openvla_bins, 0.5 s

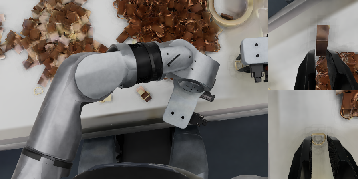R 231 -54 682, -50 14 86, -7 -99 13, 20. L 104 0 681, 1 15 99, -93 -36 7, 14. Camera 715, -3 -8 -100

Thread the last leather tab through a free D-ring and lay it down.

110 132 118 123 107 128 0 113 127 120 123 127 91 0
